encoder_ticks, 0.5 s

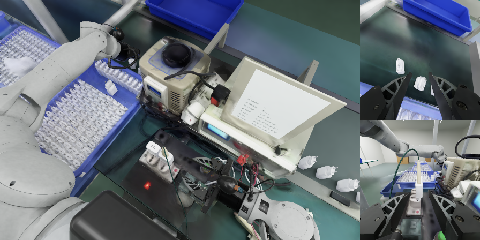R joints -105 -44 80 -135 27 20 57, 217 26 231, 0 97 -26, 100 0 0, 50. L joints 66 -25 -66 -77 -100 47 25, 532 484 109, 59 1 -81, 32 -92 22, 43. Camera 120 -14 763, 36 23 -91, 54 -84 0
857,1548,2954,511,2354,2275,2699,50,2797,1762,1299,1170,905,2578,2328,43

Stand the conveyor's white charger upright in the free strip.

857,1548,2954,511,2354,2275,2699,50,2640,1790,1466,1190,836,2608,2490,44
